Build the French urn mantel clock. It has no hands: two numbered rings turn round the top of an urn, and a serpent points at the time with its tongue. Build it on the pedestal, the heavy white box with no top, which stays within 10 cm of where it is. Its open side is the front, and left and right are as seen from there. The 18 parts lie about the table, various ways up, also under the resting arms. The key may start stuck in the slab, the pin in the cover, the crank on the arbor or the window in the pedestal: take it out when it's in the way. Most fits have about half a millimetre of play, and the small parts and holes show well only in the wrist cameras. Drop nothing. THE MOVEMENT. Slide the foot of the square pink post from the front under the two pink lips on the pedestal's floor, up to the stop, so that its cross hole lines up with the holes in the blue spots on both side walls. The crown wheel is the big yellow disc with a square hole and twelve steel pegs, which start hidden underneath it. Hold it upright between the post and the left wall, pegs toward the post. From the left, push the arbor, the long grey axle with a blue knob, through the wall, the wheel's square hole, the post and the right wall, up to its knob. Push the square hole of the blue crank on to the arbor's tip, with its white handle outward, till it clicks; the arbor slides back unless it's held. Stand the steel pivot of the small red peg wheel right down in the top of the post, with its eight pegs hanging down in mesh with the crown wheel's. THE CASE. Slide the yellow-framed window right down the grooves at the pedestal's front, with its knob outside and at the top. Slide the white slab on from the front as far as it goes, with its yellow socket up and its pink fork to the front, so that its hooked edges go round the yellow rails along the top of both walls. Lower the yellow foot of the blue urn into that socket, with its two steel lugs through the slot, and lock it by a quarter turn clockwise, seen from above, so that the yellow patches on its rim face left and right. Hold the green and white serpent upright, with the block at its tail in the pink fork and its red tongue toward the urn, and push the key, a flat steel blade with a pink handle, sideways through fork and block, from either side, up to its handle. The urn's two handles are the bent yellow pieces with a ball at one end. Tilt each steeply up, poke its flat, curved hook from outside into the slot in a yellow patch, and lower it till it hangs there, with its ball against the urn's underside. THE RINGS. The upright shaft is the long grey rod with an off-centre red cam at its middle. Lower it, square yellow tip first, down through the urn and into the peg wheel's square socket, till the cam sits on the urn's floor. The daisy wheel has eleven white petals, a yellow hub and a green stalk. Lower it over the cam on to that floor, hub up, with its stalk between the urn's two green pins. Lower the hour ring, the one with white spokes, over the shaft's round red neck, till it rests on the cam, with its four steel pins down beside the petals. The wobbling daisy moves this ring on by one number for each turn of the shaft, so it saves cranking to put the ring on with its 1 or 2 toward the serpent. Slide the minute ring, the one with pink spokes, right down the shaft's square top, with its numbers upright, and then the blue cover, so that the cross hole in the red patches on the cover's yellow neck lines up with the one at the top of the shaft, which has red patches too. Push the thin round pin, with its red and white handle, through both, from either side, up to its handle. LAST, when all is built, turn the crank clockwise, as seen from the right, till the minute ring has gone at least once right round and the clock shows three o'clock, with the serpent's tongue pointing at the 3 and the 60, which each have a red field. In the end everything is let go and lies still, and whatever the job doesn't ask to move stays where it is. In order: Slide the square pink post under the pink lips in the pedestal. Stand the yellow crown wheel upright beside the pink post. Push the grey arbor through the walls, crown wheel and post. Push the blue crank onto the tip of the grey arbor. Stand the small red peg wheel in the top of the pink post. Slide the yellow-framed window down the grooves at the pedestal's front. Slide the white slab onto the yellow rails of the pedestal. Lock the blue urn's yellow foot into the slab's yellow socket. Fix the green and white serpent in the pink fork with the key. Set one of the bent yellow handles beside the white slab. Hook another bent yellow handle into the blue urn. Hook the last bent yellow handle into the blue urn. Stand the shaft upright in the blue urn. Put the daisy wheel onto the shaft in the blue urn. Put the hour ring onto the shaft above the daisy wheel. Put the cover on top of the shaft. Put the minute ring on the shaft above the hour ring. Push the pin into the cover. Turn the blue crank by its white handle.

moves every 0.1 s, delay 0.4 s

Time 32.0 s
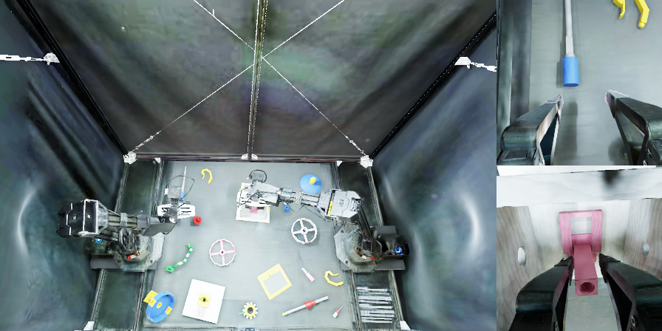C563 R515804351504600507600496491025 L435800358500574568600499501046

R499493493512498499474
R499494497506499500474
R501495502502500500488
R501496504
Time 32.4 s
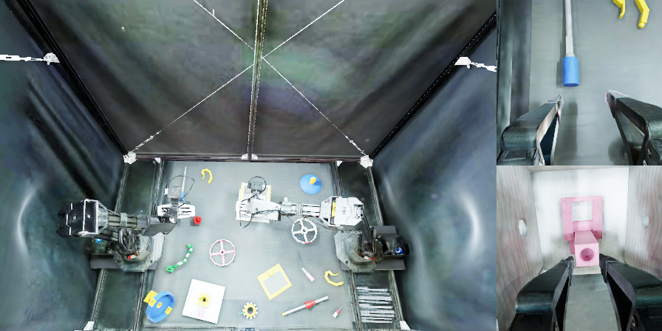C563 R514803348505597525600497491025 L435800358500574568600499501046

R501496502
R501495502
R501496508
R501497511
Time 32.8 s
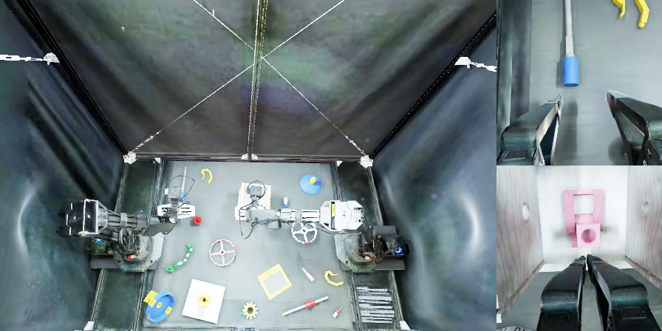C563 R514803345505594535600497492000 L435800358500574568600499501046

R502498514
R501499514
R500499512
R500499512
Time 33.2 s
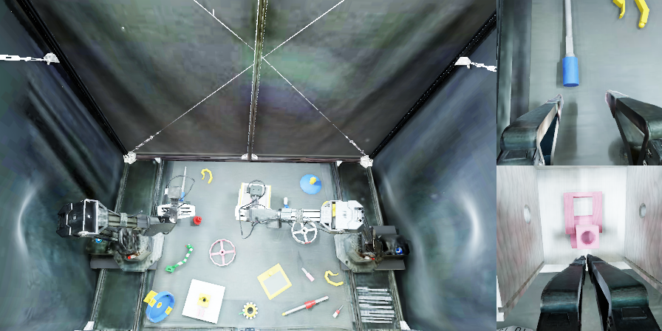C563 R514802346505594535600497492000 L435800358500574568600499501046

R499499512
R499500512
R498499512
R499500513
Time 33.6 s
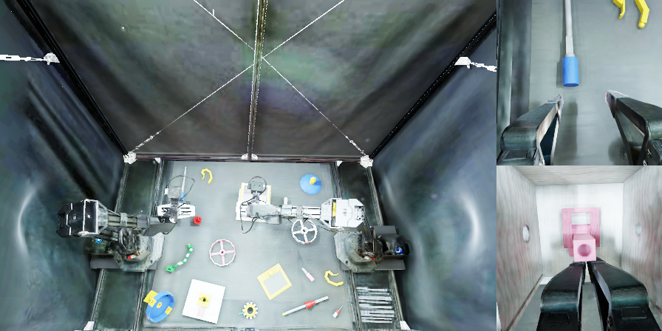C563 R515802350506594535600497492000 L435800358500574568600499501046

R498500508
R499501507
R498501508
R499501507
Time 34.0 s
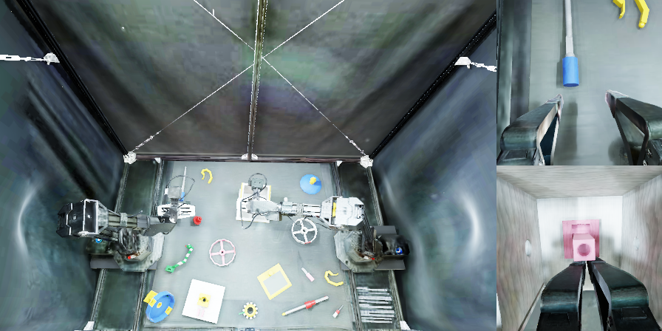C563 R515801353506594535600497492000 L435800358500574568600499501046

R499501503
R499502500
R499502496
R499502493
R499502491
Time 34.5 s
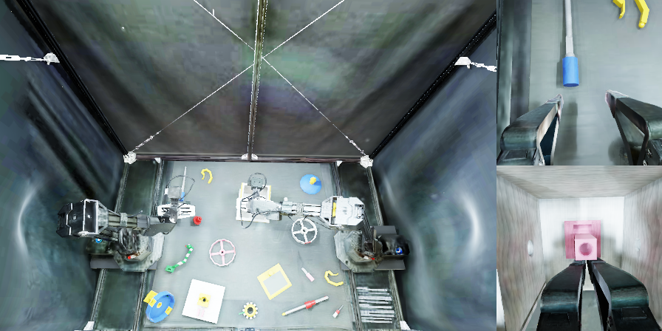C563 R515801353505594535600497493000 L435800358500574568600499501046

R498502488
R498502487
R499502489
R498501490
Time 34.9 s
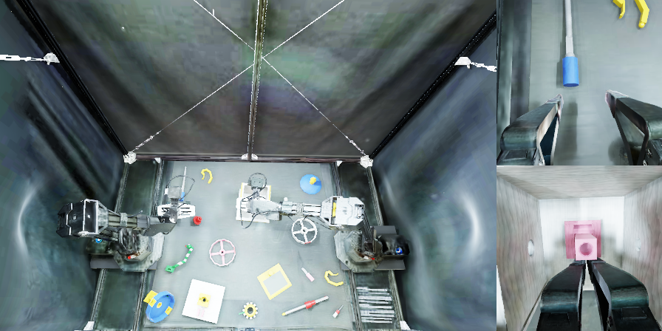C563 R515801353505594535600498492000 L435800358500574568600499501046

R499502491
R499502491
R499502491
R499502491
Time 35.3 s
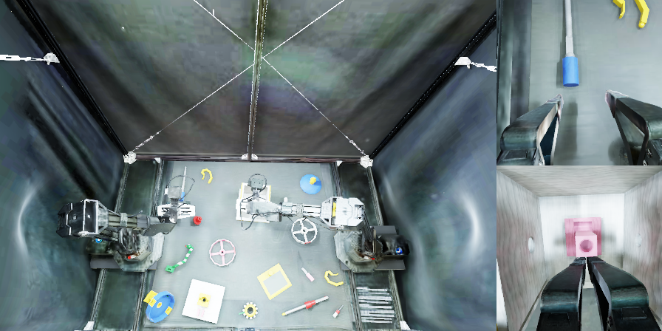C563 R514801353505593535600498491000 L435800358500574568600499501046

R499502493
R500502496
hold
R501502499
R501502499
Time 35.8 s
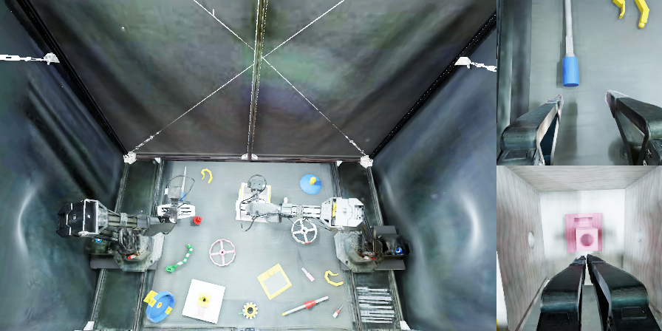C563 R514801351505593535600498492000 L435800358500574568600499501046

R501502500
hold
R501502500
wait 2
R500485498
R500469495
R497451493
R494437493501499504500
R503442505501504507540
R514450519501509510540
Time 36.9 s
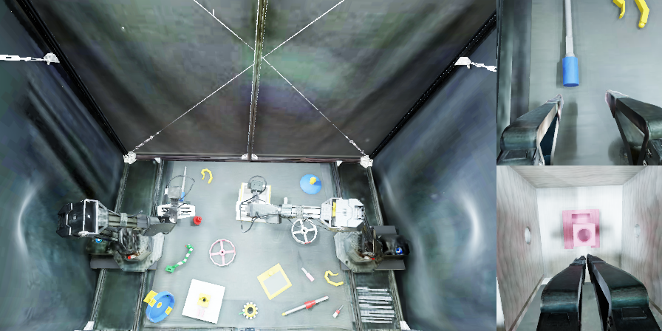C563 R515800350507593535600496491000 L435800358500574568600499501046

R525464526501511510529
R533474528500513508509
R535482525500512506500
R537487520499512505500
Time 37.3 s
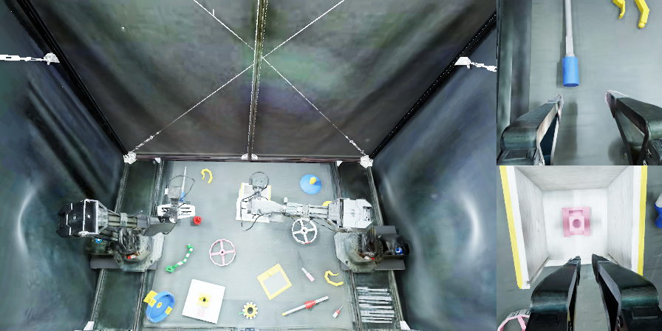C563 R516785349506594535599498489020 L435800358500574568600499501046

R538490517499512504500
R540494516499512504500
R541496514500512503500
R541498512500512503500
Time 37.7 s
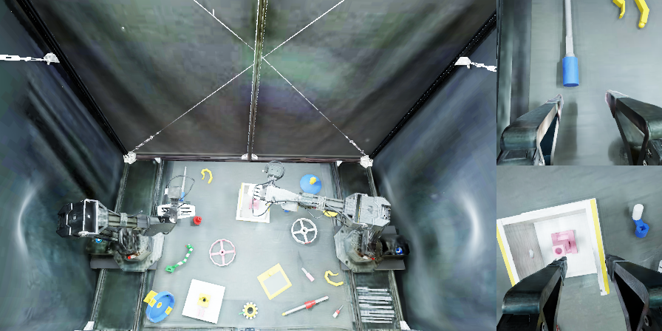C563 R527778357504594534597505475039 L435800358500574568600499501046

R541499511499511503500
R541500509499511503500
R542503506499512502500
R543504505499512502500
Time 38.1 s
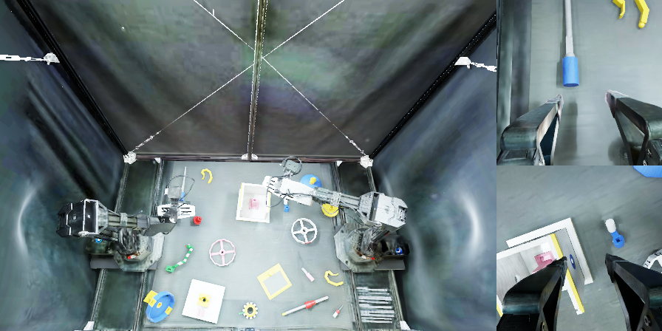C563 R541776362506595532592507461039 L435800358500574568600499501046

R542506502499512502500
R541507500499512502500
R541510498498511501500
R540512496498511501500
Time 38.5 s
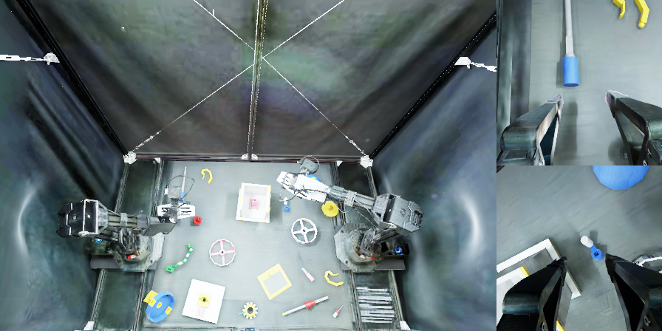C563 R556777364508595529585508449039 L435800358500574568600499501046

R540514494498511500500
R539515492498511500500
R538518490497510499500
R537519489497510498500
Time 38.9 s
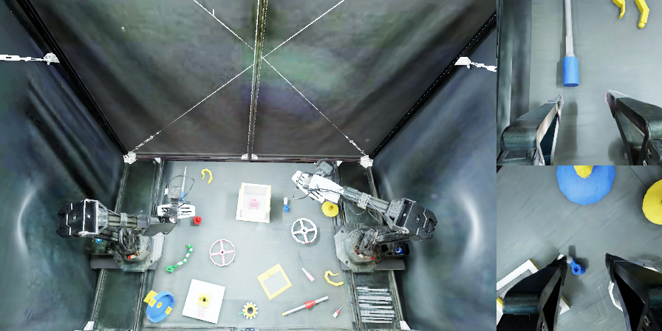C563 R571780364511596526577509437039 L435800358500574568600499501046

R534519488497509498500
R523514492498507499500
R518513492497505498500
R516513492497504498500
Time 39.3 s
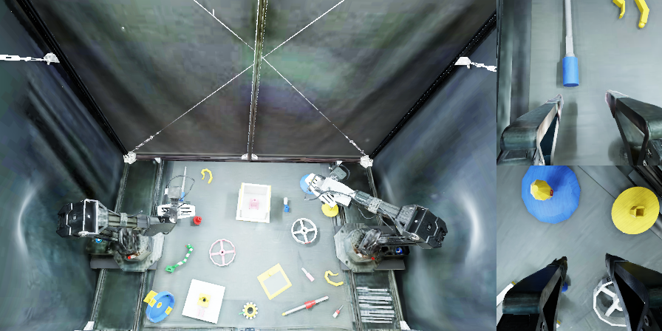C563 R583784362513596523569507428039 L435800358500574568600499501046

R516513492497504498500
R513511493497504498500
R511509495498503498500
R510508496498503498500
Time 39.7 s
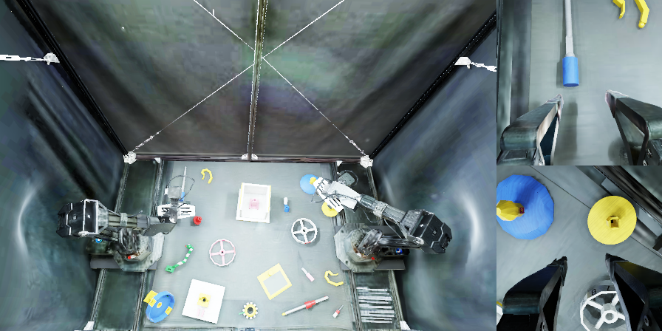C563 R593790358517597519563504422039 L435800358500574568600499501046

R509508496498502498500
R509507496498502498500
R507507496498502499500
R508507497498502499500
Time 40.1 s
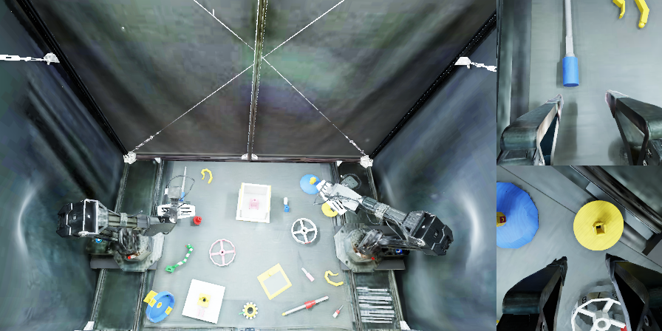C563 R597792355519597516560501420039 L435800358500574568600499501046

R506505498
R504505499
R502503500
R502503499
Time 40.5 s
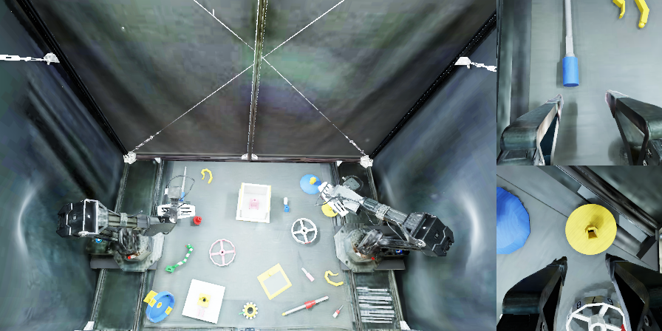C563 R599794354520597515559500419039 L435800358500574568600499501046

R502503500
R502504499
R501503500
hold
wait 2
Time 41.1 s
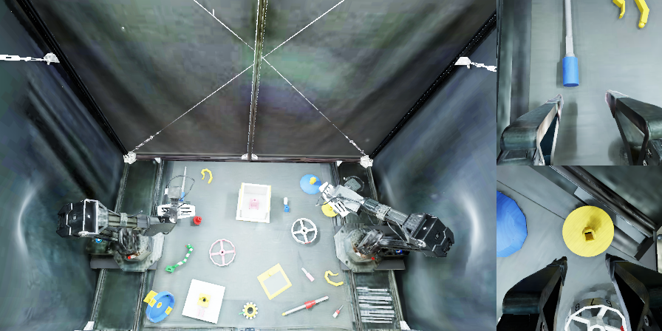C563 R600795354521597514558499418039 L435800358500574568600499501046

hold
hold
hold
R502507501500495500500
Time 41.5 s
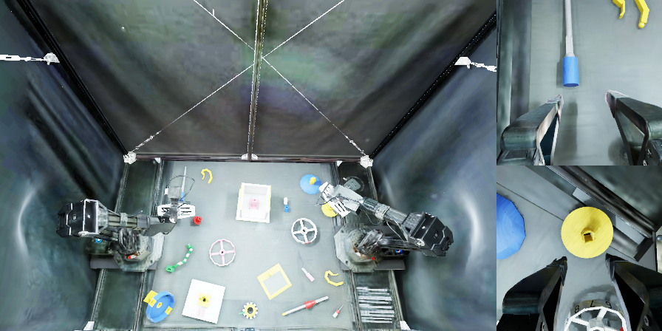C563 R601795354521597513557498418039 L435800358500574568600499501046

R506515501500491499500
R508520501501489499500
R509520500501490499500
R505513500500493500500
R504511501500496500500
R504511501500497500500
R504510501500497500500
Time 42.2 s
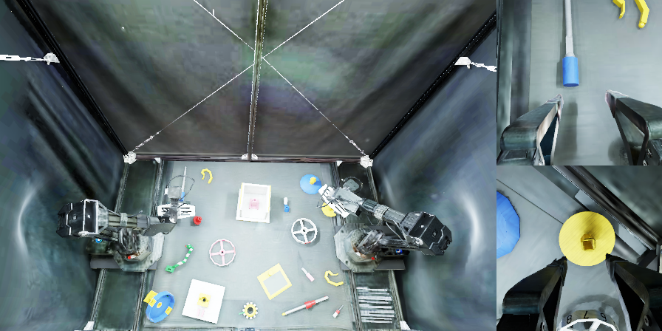C563 R602800354520597515565498424039 L435800358500574568600499501046

R503509501
R503509500
R503509501
R502506501
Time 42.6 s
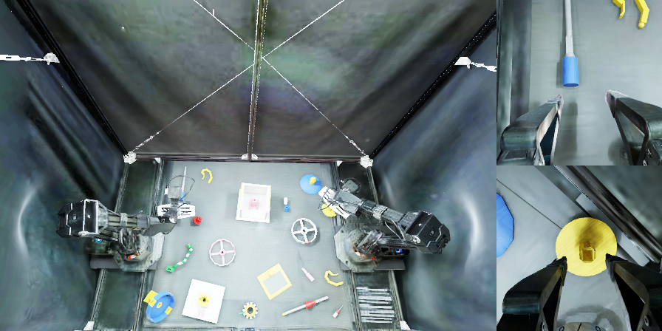C563 R603804354519597516570498428039 L435800358500574568600499501046

R502505500
R502505500
R502504500
R502502500
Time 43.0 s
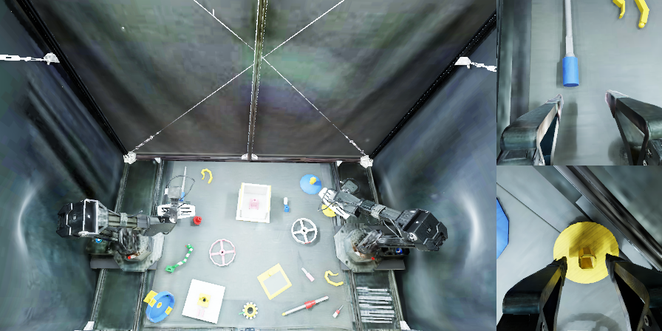C563 R604807355519597517571498429039 L435800358500574568600499501046

R501501500500500499487
R501501499500500499487
R500501499500501500492
hold
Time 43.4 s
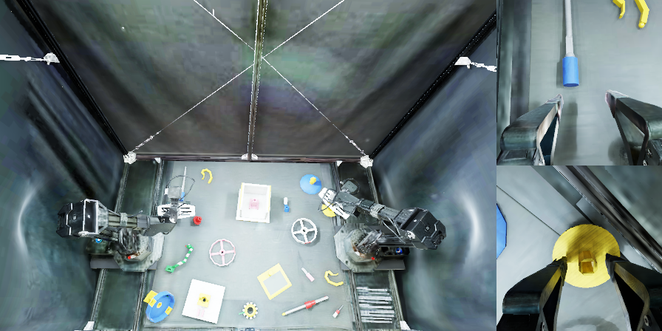C563 R604809355519597517571498429039 L435800358500574568600499501046

hold
hold
R500500500500500500481
R500500500500500500481
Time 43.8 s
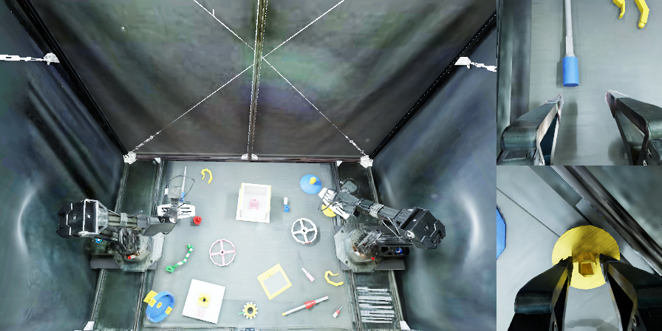C563 R605809355519597517571498429027 L435800358500574568600499501046

R500500500500500500490
R500500500500500500490
R500500500500500500490
hold
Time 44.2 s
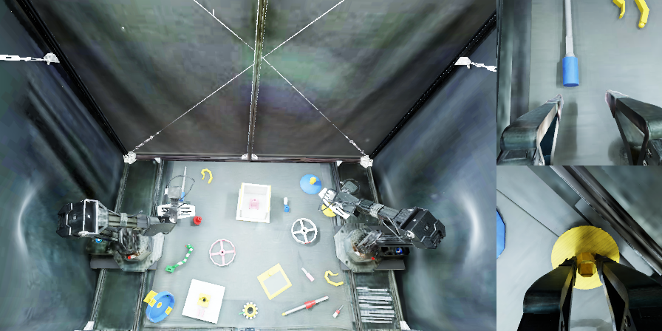C563 R605809355520597516570498429018 L435800358500574568600499501046

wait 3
R494484501500499500490
R488469502500498500490
R475465504501495500490
R465470503501494501490
R463476502501494501490
R461481500501494501490
R460484498501494501490
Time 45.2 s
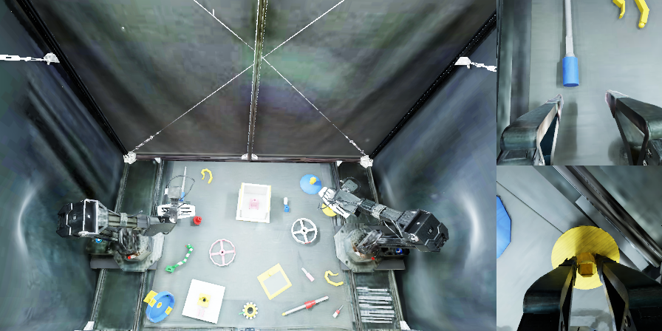C563 R603804355520597516571497429018 L435800358500574568600499501046

R457485495500493501490
R469489497500495501490
R469491494500495501490
R466491492501496501490
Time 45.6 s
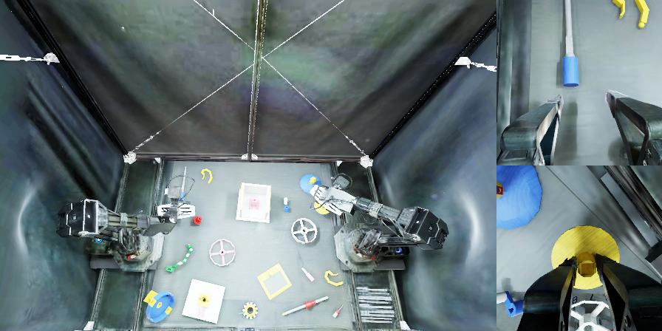C563 R591796354519597517576497435018 L435800358500574568600499501046

R458490488501494501490
R469492491501495501490
R470493490501495501490
R467493487500496501490
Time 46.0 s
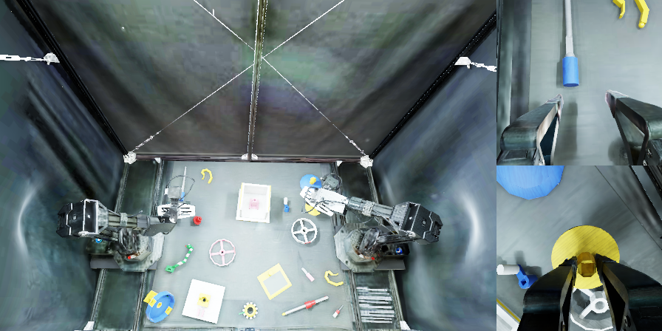C563 R582794352518597518579497439018 L435800358500574568600499501046

R460492482500494501490
R470493486501495501490
R471494486501496502490
R468494484501496502490
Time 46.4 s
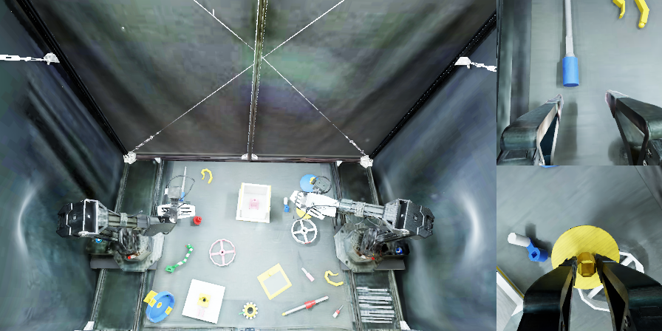C563 R569792347517597519583496444018 L435800358500574568600499501046

R462494480500495502490
R472494484500496501490
R472496484500496501490
R469497482501496502490
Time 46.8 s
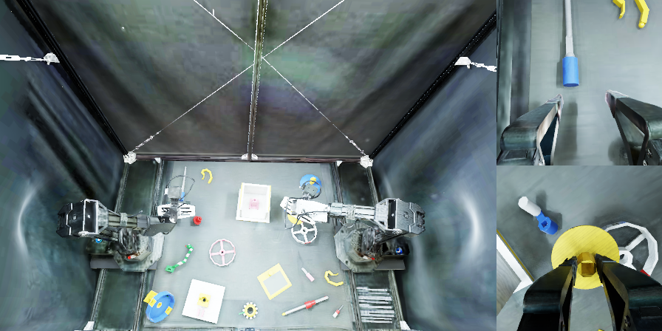C563 R560792341516597520586496449018 L435800358500574568600499501046

R464497477501496502490
R472496482501496502490
R473496483500497502490
R470498481500497502490
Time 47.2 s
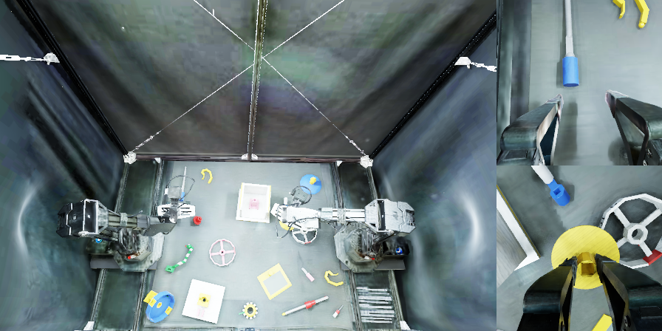C563 R551792335516597520588496453018 L435800358500574568600499501046

R465500476500496502490
R473498480501496502490
R474499481501497502490
R470501480501497503490
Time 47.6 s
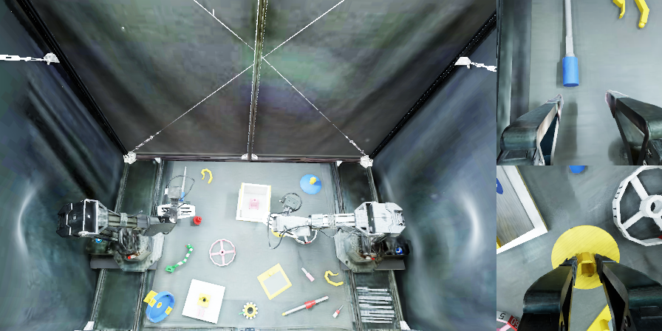C563 R541793327515597521590496457018 L435800358500574568600499501046

R466503477500497503490
R474500483500497502490
R475501482500498502490
R472503479500498503490
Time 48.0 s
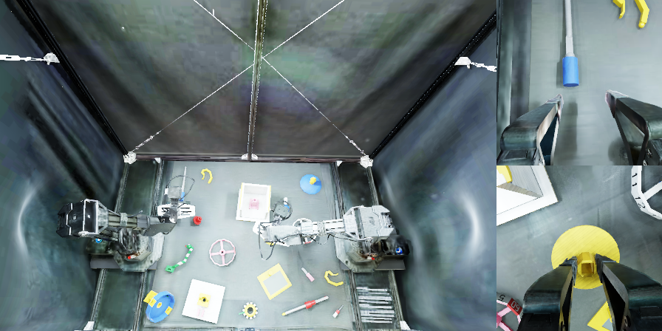C563 R532796319514596522592496461018 L435800358500574568600499501046

R470505476500497503490
R476501480500497503490
R480500483500498503490
R482499485
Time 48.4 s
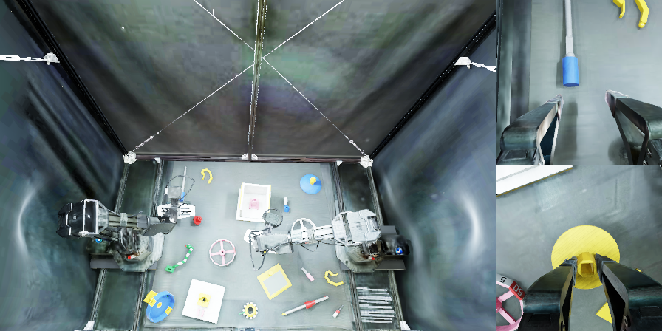C563 R524799312513596523593495464018 L435800358500574568600499501046

R483499486500499503490
R485497487500498503490
R487495488500498503490
R489494492
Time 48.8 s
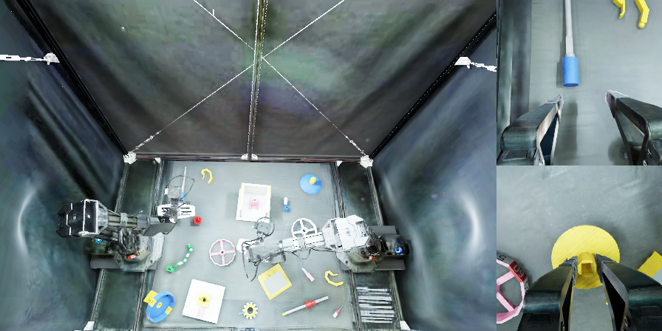C563 R518804305513596523594496467018 L435800358500574568600499501046

R489493493
R489493493
R489493493
R489492493
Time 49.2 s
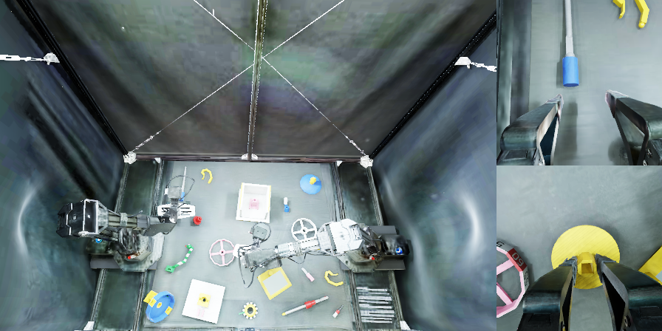C563 R514806301512596523595496468018 L435800358500574568600499501046

R491491494500499503490
R493490497
R494489498
R494488499499500503490
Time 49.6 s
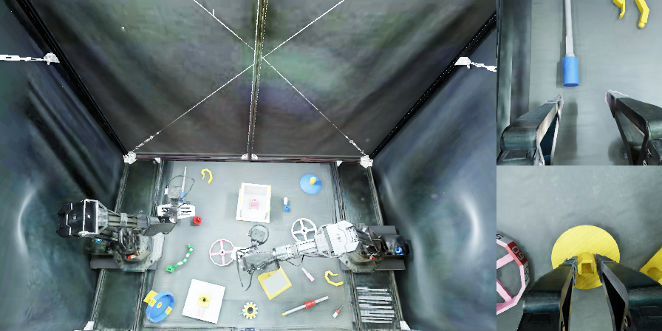C563 R513808299512596524595496468018 L435800358500574568600499501046

R494488500500500503490
R495490500
R497491500
R497492500
